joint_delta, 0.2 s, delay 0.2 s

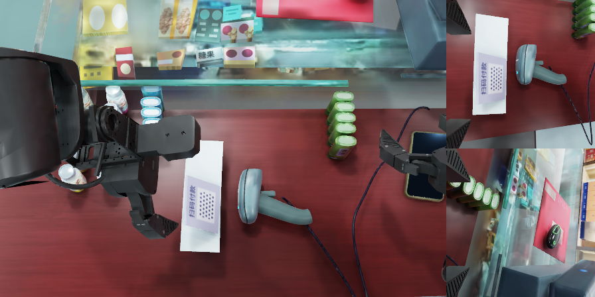R joints 4 -15 -21 -139 11 74 49, 483 -350 146, 79 21 -58, 26 -97 0, 108. L joints 56 136 58 -125 79 47 -24, 350 58 166, 0 -34 -94, -100 2 -1, 108. Camera 149 2 868, 37 -3 -93, -1 -100 2

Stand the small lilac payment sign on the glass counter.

L507518505504509498505500
